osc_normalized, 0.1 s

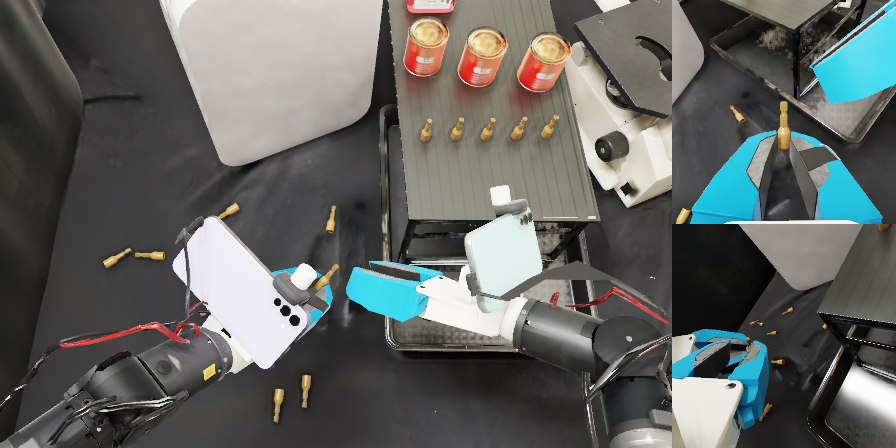R 280 -67 192, 45 75 -49, 43 -66 -62, 26. L 279 -8 148, 53 -53 -66, -74 -67 -5, 11. Camera 47 -20 886, 40 -1 -92, 1 -100 2

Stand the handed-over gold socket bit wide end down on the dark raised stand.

[-0.001, 0.002, 0.001, 0.000, -0.006, 0.000, 0.61, -0.002, -0.003, 0.001, -0.002, 0.004, -0.001, 1.00]
